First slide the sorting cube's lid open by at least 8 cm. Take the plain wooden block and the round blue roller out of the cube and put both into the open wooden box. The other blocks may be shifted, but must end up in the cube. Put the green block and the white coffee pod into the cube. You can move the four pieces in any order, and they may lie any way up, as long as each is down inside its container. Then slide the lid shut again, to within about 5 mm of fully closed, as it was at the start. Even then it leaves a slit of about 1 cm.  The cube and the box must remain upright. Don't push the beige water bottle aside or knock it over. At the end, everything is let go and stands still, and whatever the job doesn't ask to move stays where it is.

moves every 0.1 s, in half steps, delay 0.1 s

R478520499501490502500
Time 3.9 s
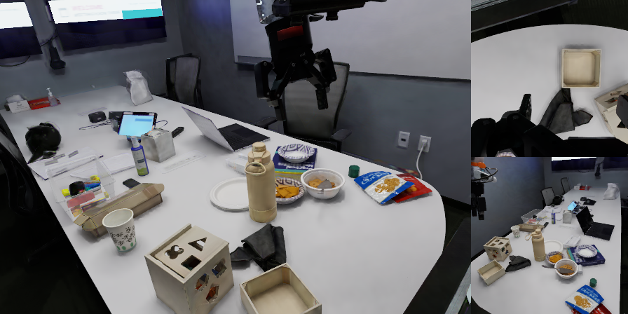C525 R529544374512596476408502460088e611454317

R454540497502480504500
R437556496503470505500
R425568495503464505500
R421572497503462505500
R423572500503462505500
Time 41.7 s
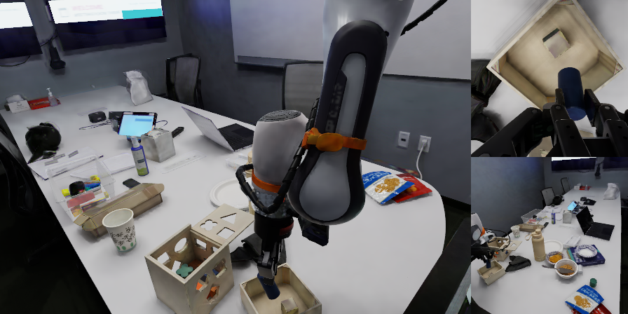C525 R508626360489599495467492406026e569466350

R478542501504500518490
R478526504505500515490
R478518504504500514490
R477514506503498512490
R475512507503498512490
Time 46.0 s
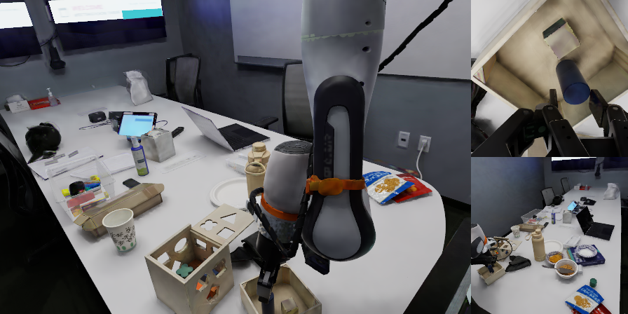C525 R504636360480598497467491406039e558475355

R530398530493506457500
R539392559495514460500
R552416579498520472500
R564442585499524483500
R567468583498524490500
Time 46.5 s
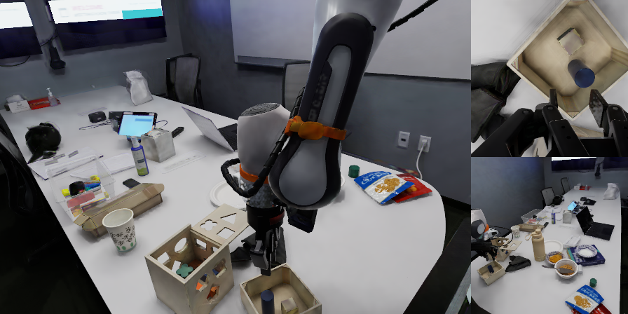C525 R508622367500600495461496408039e571465349

R571482577497526493500
R570484575497524495500
R569482574497522495500
R568478574498522496500
R568476574498522496500
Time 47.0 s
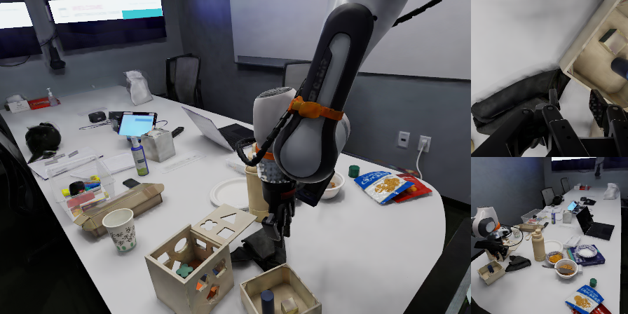C525 R519620384501600496446498416039e576463352

R567476573497520497500
R566476571497520497500
R566476571497520497500
R564478572497520497500
R564478572497520497500
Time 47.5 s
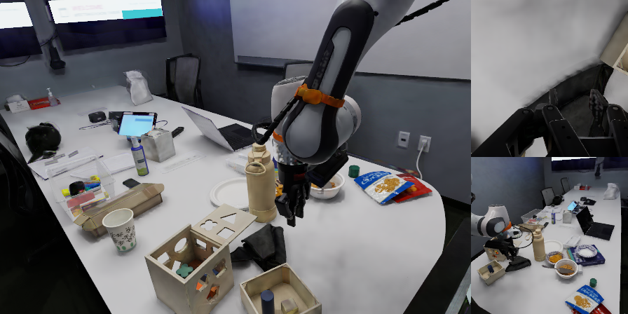C525 R530619399501600498434499425039e580462355

R561478575497522499500
R559480574497522499500
R559480576496520500500
R559482576495518498500
R559484574495518498500
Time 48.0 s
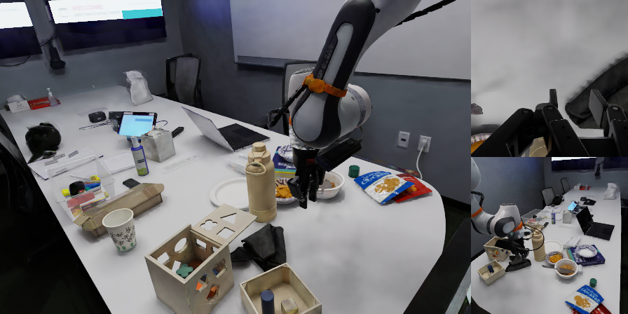C525 R541617413501600499424500435039e584462357

R558486577495516498500
R557490575496514500500
R557494575494512501500
R558498577494512501500
R558500577493512499500
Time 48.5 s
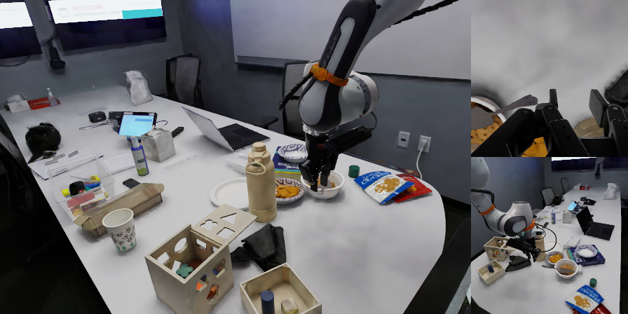C525 R552614428501600501417501444039e587463360

R556500578493512499500
R556500578494512501500
R556502578492510502500
R556502578492510502500
R557502580492510502500
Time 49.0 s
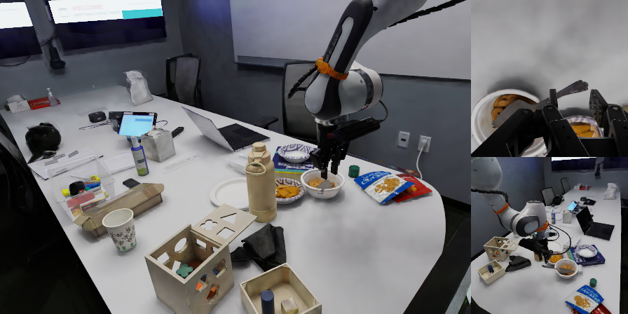C525 R563614442501600501413502451039e589465366

R557502580495512503500
R556502578495512503500
R556504578493510503500
R556504578493510503500
R554502579493510503500
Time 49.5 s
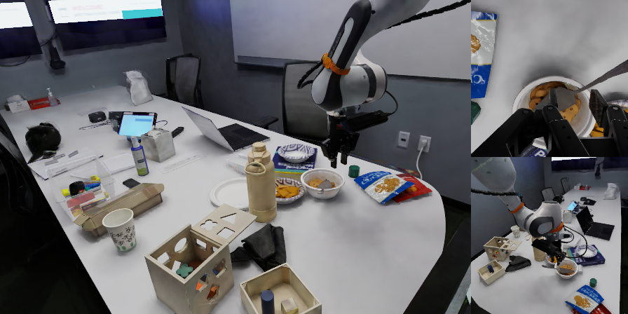C525 R575614456502600502409502459039e591468372

R555502580493512503500
R555502580493512503500
R553504581493510503500
R553504581494510505500
R554504583494510505500
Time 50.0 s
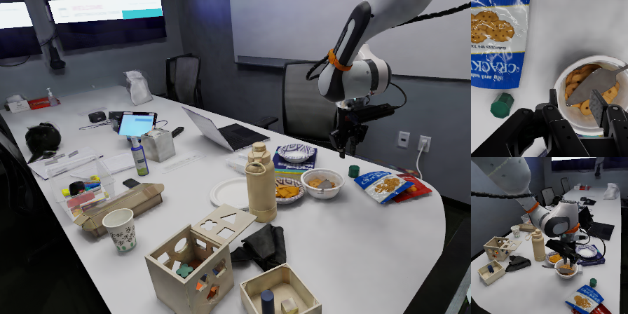C525 R587613470502600502406503467039e593473379

R553504581494512505500
R554504583494512505500
R554504583495510504500
R550504578496510506500
R535506561494506507500
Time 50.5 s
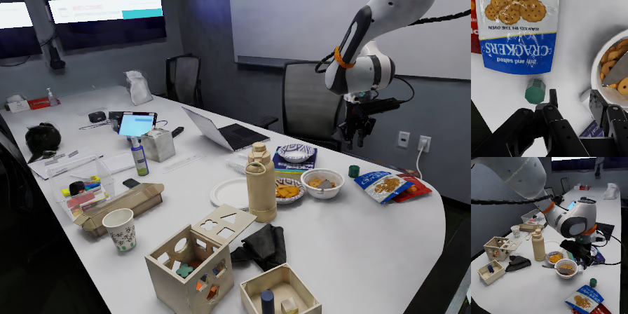C525 R598613484503600502403503475039e596479386

R527506554494506507500
R521504545494504507500
R518502543494504507500
R517500536494504507500
R515500533494502507500
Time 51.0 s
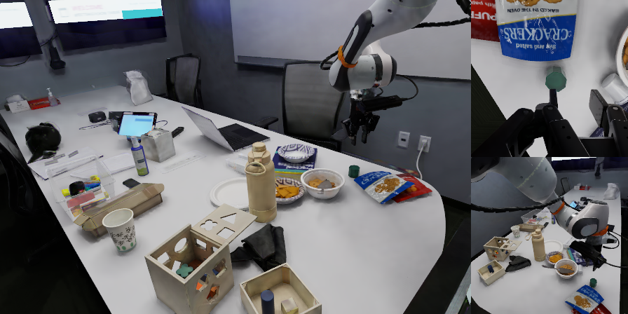C525 R605614493503600502402503479039e598484391

R513500527494502507500
R508500523494502507500
R507500521494502507500
R507500519494502507500
R507500519494502507500
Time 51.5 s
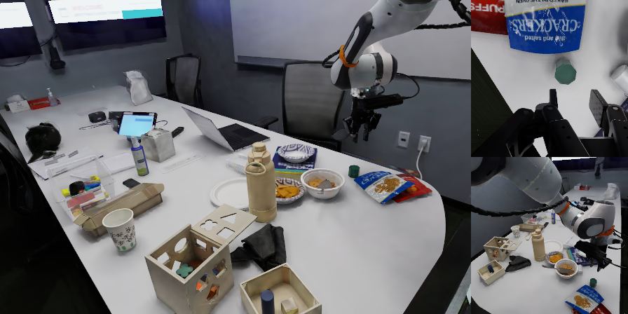C525 R608614497503600502402503481039e599487394

R504500514494502507500
R501500511494500507500
R498500505494500507500
R497500503494500507500
R496498502494500507500
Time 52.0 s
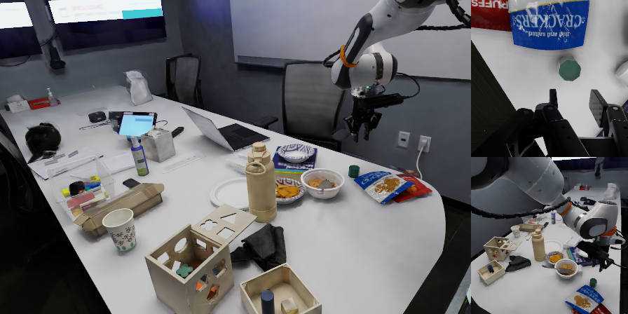C525 R609614499503600502402503482039e599488395

R496498502494500507500
R497498503496498506500
hold
hold
R496502500
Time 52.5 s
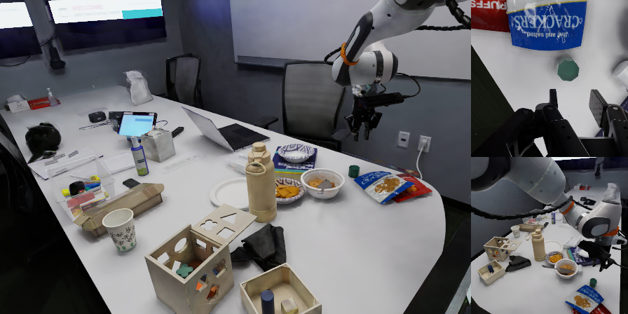C525 R609613499500600500402500482039e600489395

R495502498
R495500498
hold
hold
hold
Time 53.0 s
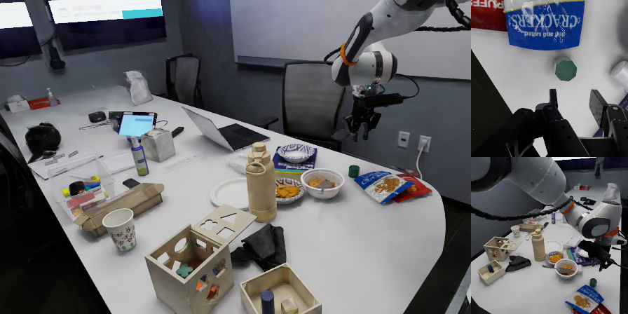C525 R608614499499600500402499481039e600490396

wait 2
R498528501499506498500
R494558505499510498500
R491580509499514498500
R490598516502518499520
R490606522504520498520
R491602524505520497518
R494596525505514497509
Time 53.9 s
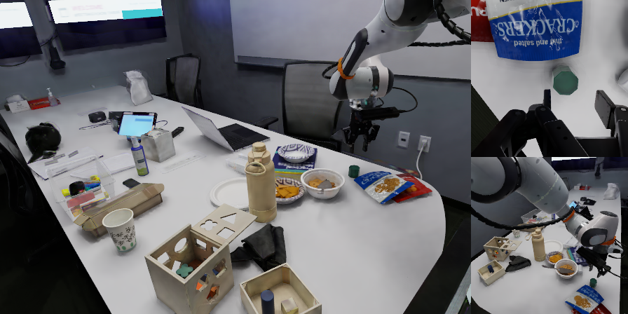C525 R607627498499600497401499488054e599497400

R496584524505510497500
R497570521505506497500
R498556521505506497500
R498546521505506497500
R500532520506506499500
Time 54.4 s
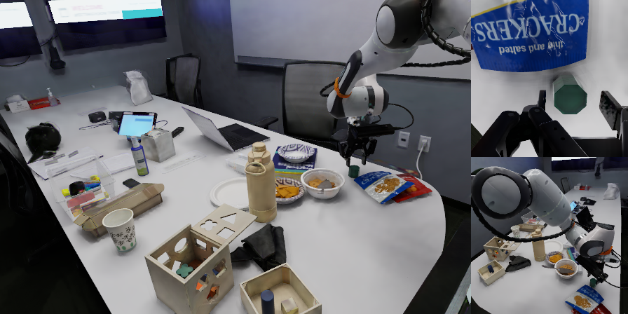C525 R606641498499600497400499492059e599506404

R499526518506504499500
R500524513506504499500
R501524511505504497500
R500526509505504497500
R500526509505504497500
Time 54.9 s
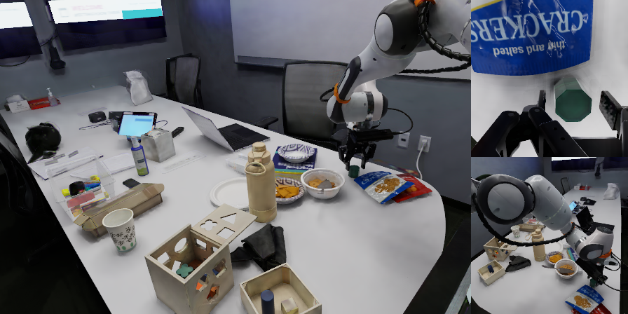C525 R606645499499600498400499492059e599510405

R498524510506504499500
R499518512506504499500
R499512512504504500500
R501508513
R501504513
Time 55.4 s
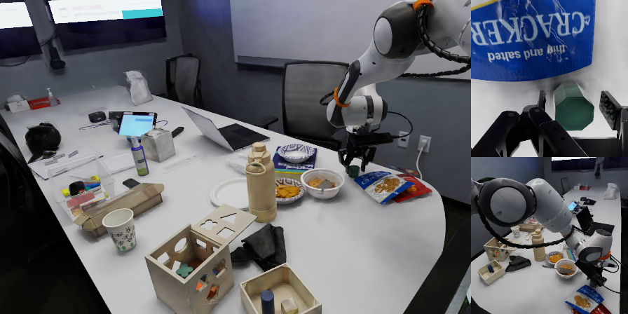C525 R606648498499600498400499493059e599511406

R501504511
R500506509
R500506509
R499506507
R500504504
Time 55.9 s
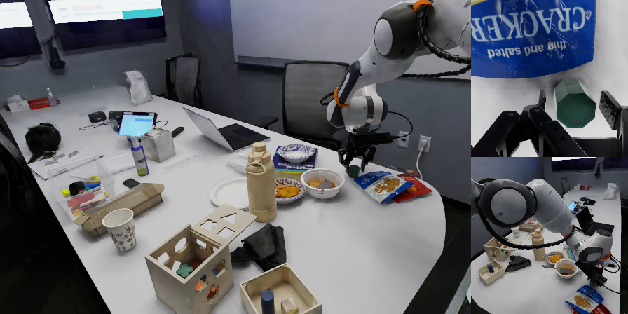C525 R606648499499600499400499494059e599512406

hold
hold
hold
hold
R500498500499498498460
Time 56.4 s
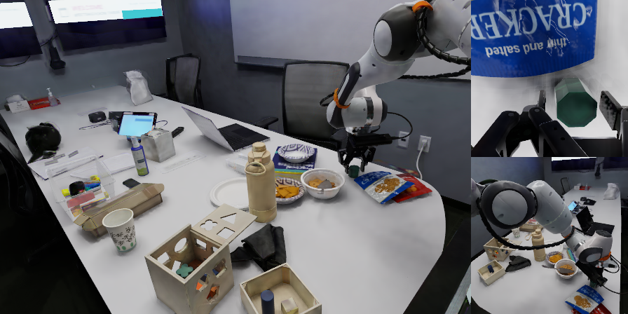C525 R606649500499600500400499494059e599512406

R499498498499498498460
R499498498499498498460
R501500497499498498460
R501500497499498498463
R501500497499498498463
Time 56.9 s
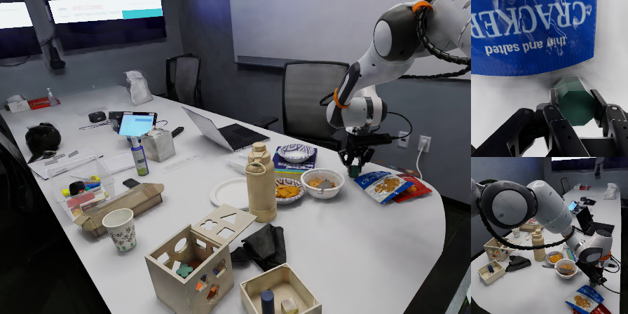C525 R606649500499600500400499494037e599512406

R501500497499500498463
hold
R503500497
R505500497
R505500497
R505500497
R503500497
R501482497
R501464497
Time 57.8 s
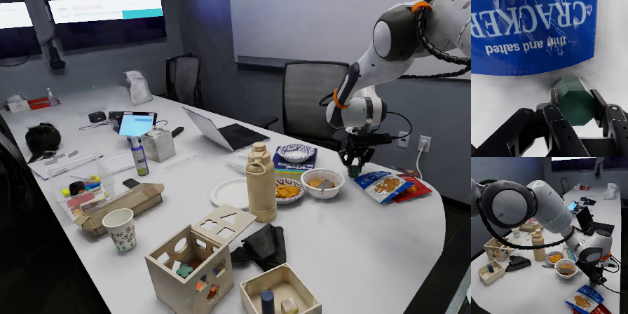C525 R606648500500600500400500494037e599512406

R500432496
R497404495
R490378478
R481364460495498503490
R460368428493498503490
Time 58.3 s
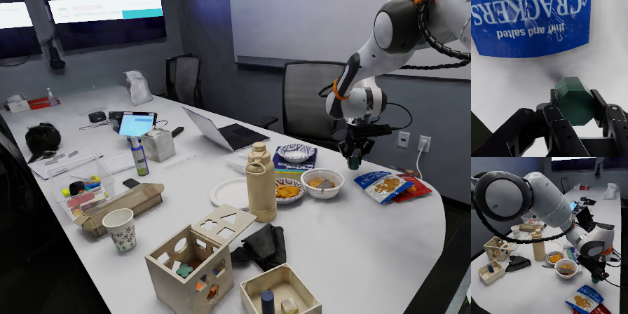C525 R606638503500600502400500494037e598506404

R443376401491498504490
R435404384489498505490
R435428378489498505490
R441446382491498504490
R445458387491498504490
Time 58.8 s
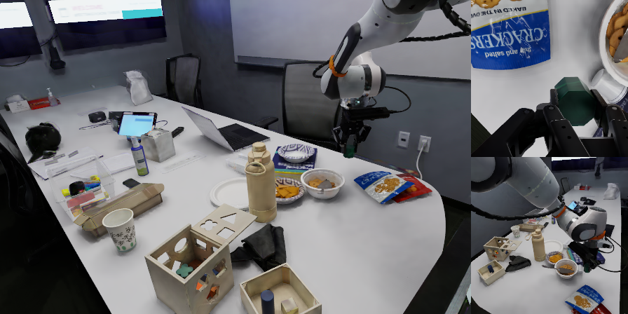C525 R595621491498600498400498493037e595489395

R445464391494498505490
R444466398495498504490
R440466400498498505490
R438464403498498505490
R438464405
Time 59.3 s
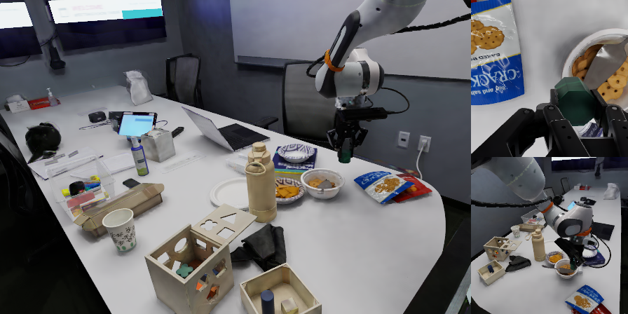C525 R586618475496600493400496493037e592480387

R438464405499498507490
R438464405501498506490
R439466407501500506490
R437466408501500506490
R437466406499500507490
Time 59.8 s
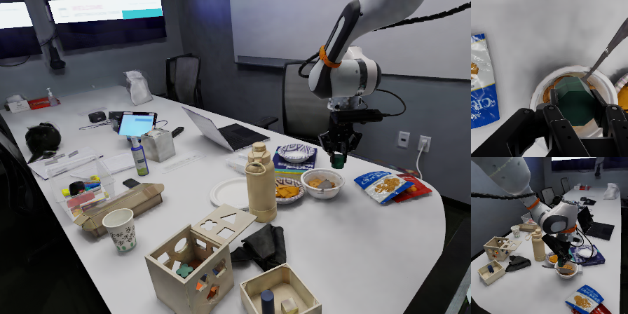C525 R575614460495599490401494492037e591473378

R437466408499500507490
R436466409499500507490
R434466409500500509490
R433468412500500509490
R431468413500500509490
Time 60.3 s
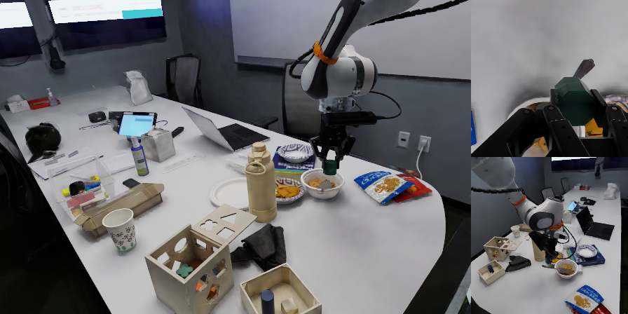C525 R564611446493599486401492491037e590467370

R429470414500500509490
R428472416500500509490
R426472417500502509490
R425474420500502509490
R426476422500502509490
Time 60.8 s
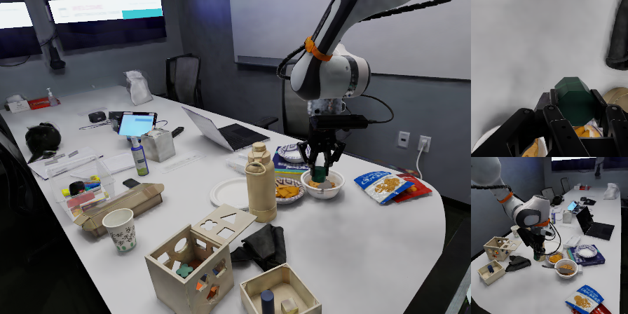C525 R551608432491598484401489491037e589463363

R425476424499500507490
R424478427
R423478430497500503490
R421480429
R419482430496500502490
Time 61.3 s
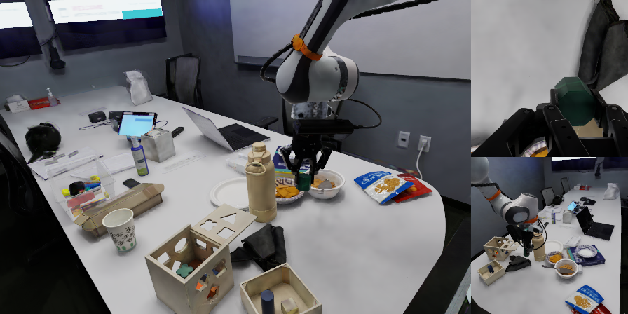C525 R537606420490598482401488490037e588462358

R422482431494500501490
R420484431494500501490
R418484437491500500490
R415484440491500500490
R410486445491500500490
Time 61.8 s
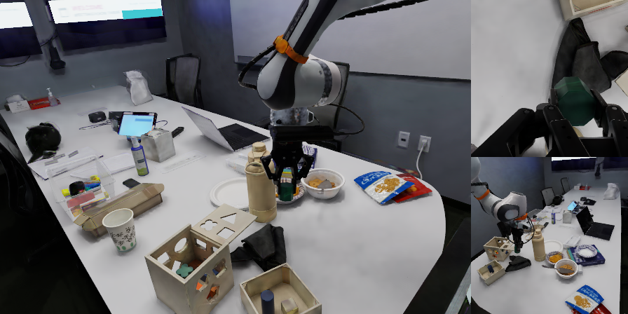C525 R523605409491598480401489490037e584462356

R407490446488500499490
R408494448488500499490
R404498450488498499490
R403500452488498499490
R403502452488498497490
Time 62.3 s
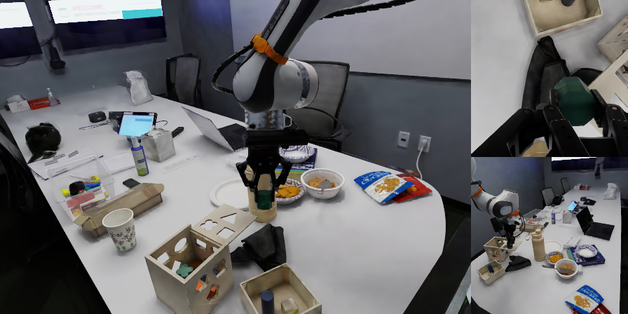C525 R508604400493597476401490489037e579463355

R403502452488498497490
R403500452488498497490
R404500454489498496490
R404500454489498496490
R403500452489498496490
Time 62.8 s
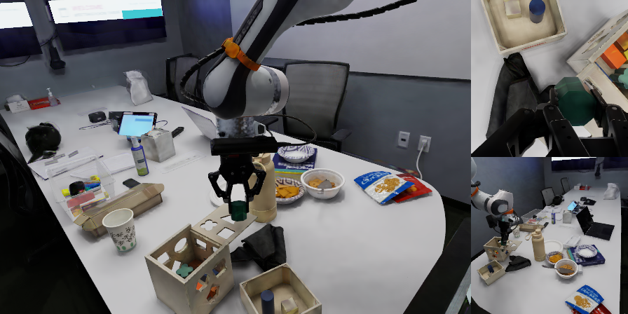C525 R491604391494596471401491489037e572467357

R404500454489498496490
R405500456489496496490
R411500460491496495490
R420500465491496495490
R431500470493496494490
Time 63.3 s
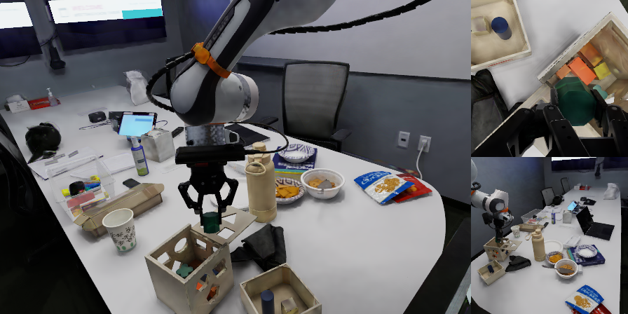C525 R476604383496594467401492489037e564472359

R451498481494496496490
R459498484495498498490
R465496486495498498490
R468494484495498498490
R468492484497496497490
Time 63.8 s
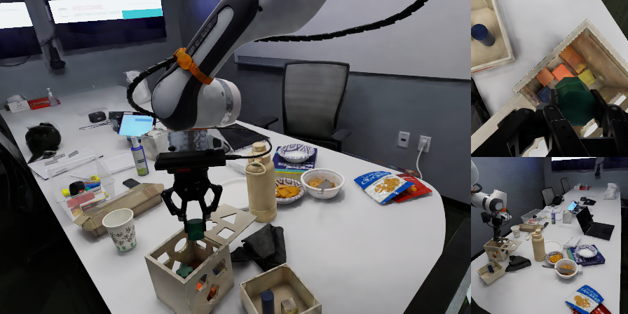C525 R468605379497594465401493489037e559477360

R471492485
R473492484
R474492486497498497490
R475494485495498498490
R482494489
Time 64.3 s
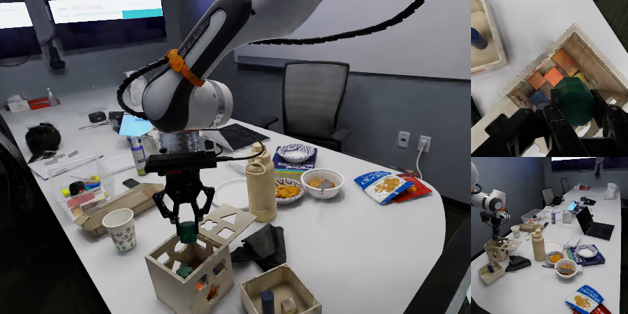C525 R464605377498593464401494489037e557478360

R485494492
R490492492
R492492493
R492490493
R492490493
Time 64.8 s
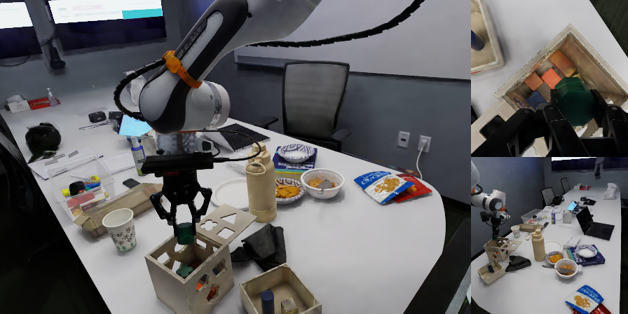C525 R463606377498593464401494489037e556480361

R493492494
R497494497
hold
hold
hold
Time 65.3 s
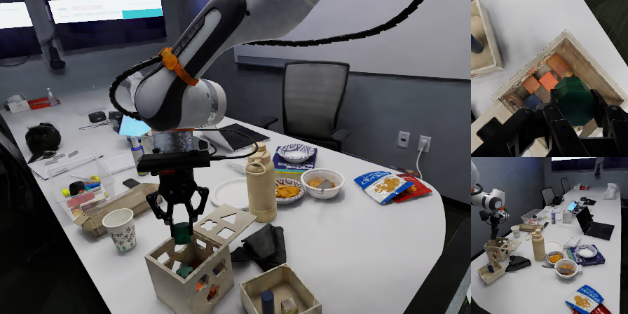C525 R461604376499593463401494488037e556480361

hold
hold
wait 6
R497530495
R496560491
R494580487
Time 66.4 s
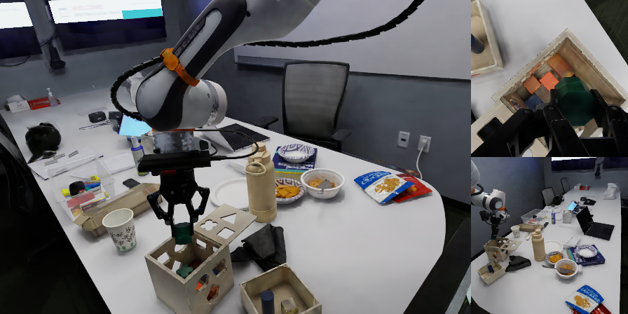C525 R462605376499592462401494488037e556481362

R489598485
R486606484
R484602485
R485590487504500505490
R485576492504498505490
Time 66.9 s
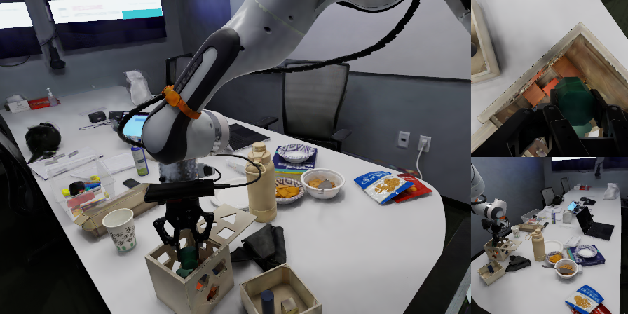C525 R463621372501592461401496489037e551488364

R485558496504498505490
R487546500504498505490
R487538501505498506490
R487534501505498506490
R490526502505498506490
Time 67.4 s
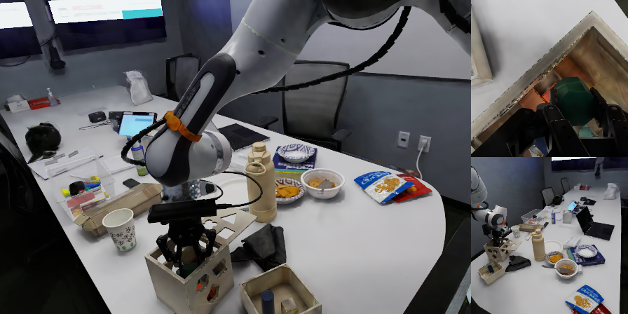C525 R463631370501592460401496489037e547493366

R489524501504498505490
R489524501504498505490
R489524501504498505490
R491528500504498505490
R491526500506498504490
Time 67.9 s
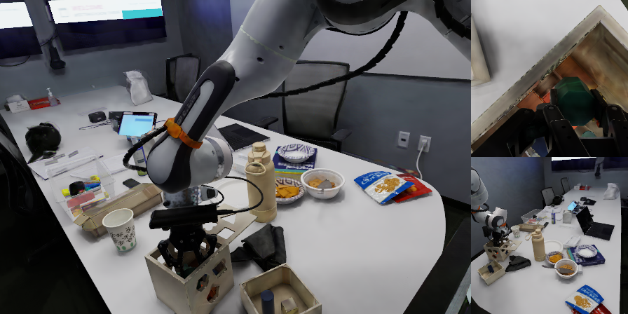C525 R463634370501592460401496489037e546495366

R490520502507498506490
R489514505507498506490
R490510507504498505490
R492508506504498505490
R492508506504498505490
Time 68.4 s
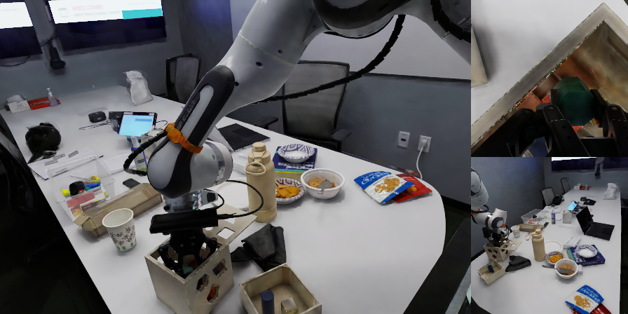C525 R463636369500592461401496489037e546496366

R494508505504498505490
R497508503
R501506502
hold
hold
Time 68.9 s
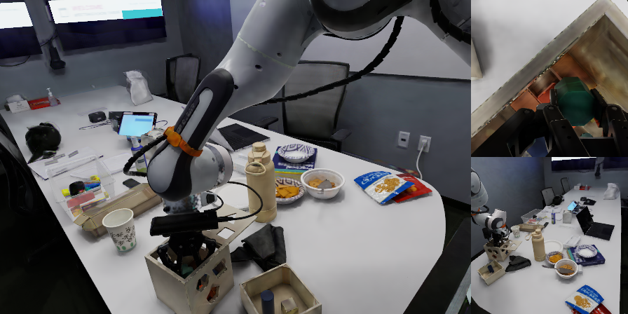C525 R461637370499593463401494488037e545496366

hold
R502496499
R501496497
R501496497
R501496497
R501496497
R501496497
R502496499
R502496499
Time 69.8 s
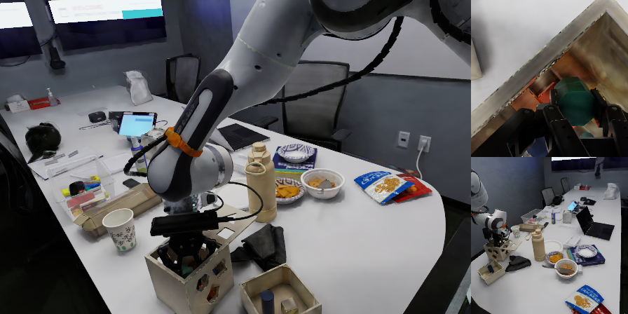C525 R461637370499593462401494488037e545496366

R502496499
R502496499
R502496499
R502496499
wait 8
R500500500500500500514
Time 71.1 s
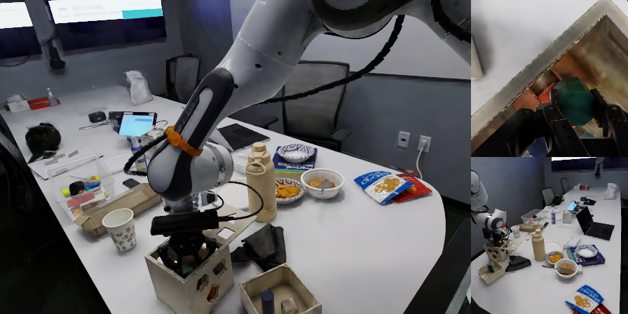C525 R462637370499593462401494488037e545496366

R500500500500500500509
R500500500500500500509
hold
hold
hold
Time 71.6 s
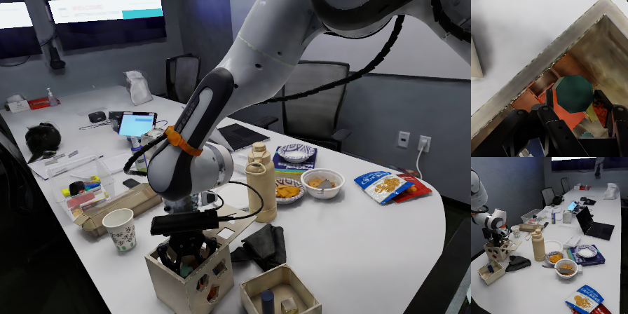C525 R462637370499593463401494488046e545496366

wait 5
R500480504
R500458509
R500426515
R504398518
R509372520498504496500
R515356522498506496500
